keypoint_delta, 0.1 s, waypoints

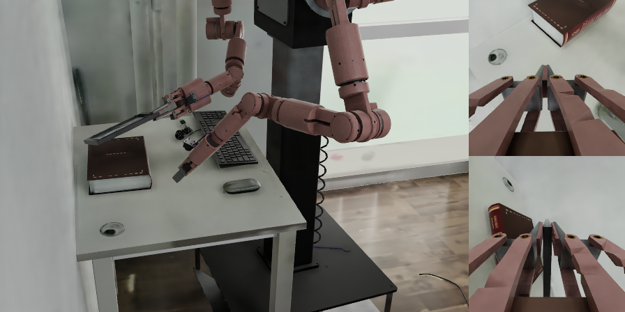R -233 685 1623, -72 15 -68, -37 -91 19, 13. L -151 764 1378, -58 76 30, 46 0 89, 0. Base. Head 0 52. Camera 867, 0 45 89, 100 0 0

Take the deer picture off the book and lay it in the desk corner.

R470510553473489527485512522 L500500500500500500500500500 B500500500 E500498
